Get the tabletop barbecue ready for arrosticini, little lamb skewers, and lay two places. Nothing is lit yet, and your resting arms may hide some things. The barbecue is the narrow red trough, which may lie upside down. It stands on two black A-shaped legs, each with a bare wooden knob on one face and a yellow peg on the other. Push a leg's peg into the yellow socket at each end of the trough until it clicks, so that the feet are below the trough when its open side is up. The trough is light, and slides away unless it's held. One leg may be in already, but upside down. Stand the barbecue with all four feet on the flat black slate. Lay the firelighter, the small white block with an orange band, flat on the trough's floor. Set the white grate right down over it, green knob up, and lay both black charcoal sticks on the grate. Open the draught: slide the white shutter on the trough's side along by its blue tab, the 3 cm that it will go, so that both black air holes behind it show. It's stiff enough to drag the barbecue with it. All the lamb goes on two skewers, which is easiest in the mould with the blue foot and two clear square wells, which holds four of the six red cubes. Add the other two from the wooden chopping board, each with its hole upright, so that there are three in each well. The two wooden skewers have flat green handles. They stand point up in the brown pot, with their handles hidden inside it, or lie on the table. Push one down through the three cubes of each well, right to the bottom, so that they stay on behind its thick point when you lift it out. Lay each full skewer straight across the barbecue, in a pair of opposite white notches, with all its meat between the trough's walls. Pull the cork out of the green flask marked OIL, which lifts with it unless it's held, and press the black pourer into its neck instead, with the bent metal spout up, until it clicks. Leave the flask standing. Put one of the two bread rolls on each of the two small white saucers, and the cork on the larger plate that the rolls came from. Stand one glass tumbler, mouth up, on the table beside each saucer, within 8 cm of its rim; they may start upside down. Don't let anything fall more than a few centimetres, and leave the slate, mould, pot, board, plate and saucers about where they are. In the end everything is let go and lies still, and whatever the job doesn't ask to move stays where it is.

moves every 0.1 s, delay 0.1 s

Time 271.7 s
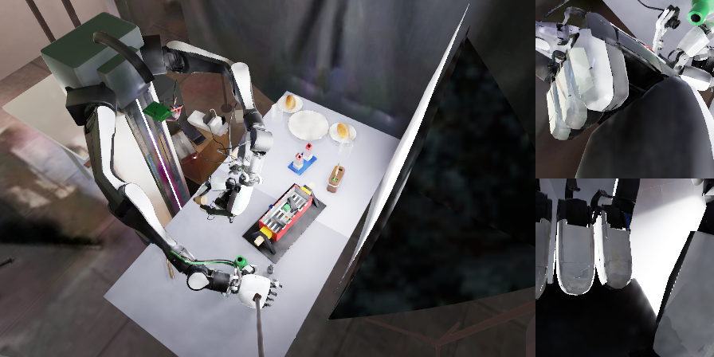C555 R501774345545550574415500552056 L456710379412479458512577437025

hold
R503502504500500500485
R507505508500499500485
R508507512500498500490
R508508514
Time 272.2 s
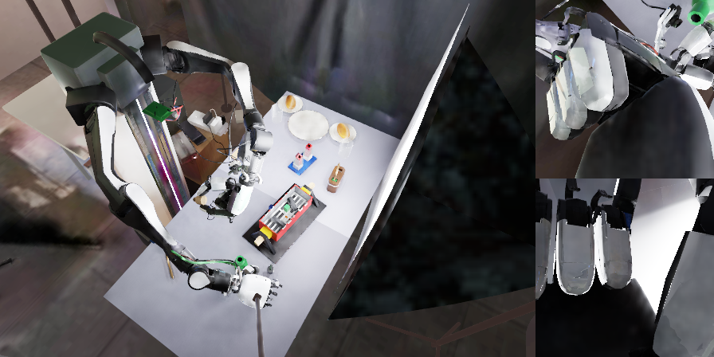C555 R502776346545551574415500552048 L456710379412479458512577437025

R507506511
R505502507
R504502506
R504502506501499500500
